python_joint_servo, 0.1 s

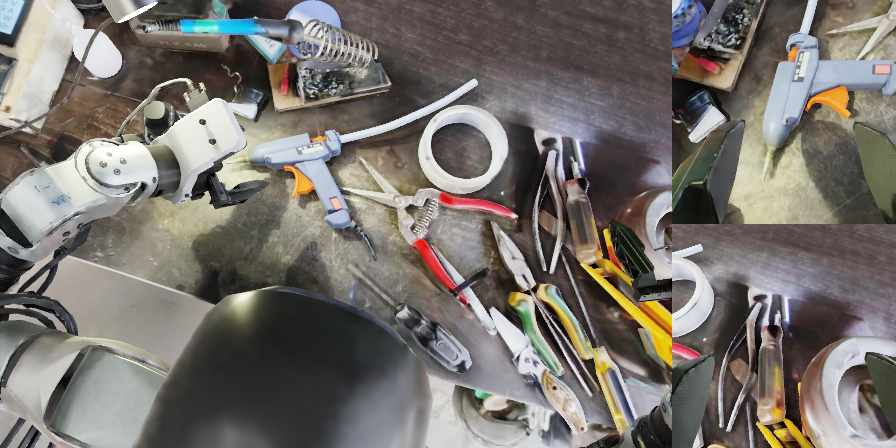R joints -30 -45 -30 -21 -8 76 80, 306 -265 128, 71 36 -61, 41 -91 -5, 82. L joints -1 78 22 -40 -71 58 -16, 243 160 82, 52 -49 -70, -71 -71 -3, 63. Camera 110 8 653, 16 6 -98, 34 -94 0
right.servo_j([-0.524, -0.790, -0.522, -0.366, -0.146, 1.334, 1.388])
right.gripper.move(0.082)
left.servo_j([-0.025, 1.355, 0.381, -0.702, -1.233, 1.010, -0.281])
left.gripper.move(0.063)

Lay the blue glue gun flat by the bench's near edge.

left.servo_j([-0.286, 1.499, 0.135, -0.605, -1.292, 1.025, -0.319])
left.gripper.move(0.064)
